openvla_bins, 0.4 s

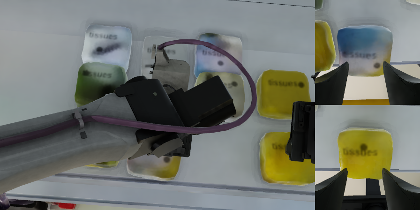R 275 80 626, -2 -2 100, 100 6 2, 55. L 2 64 624, 0 -3 100, 99 11 0, 55. Camera 705, 4 -39 -92

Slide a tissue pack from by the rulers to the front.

128 128 128 128 128 129 162 123 140 157 127 126 127 162
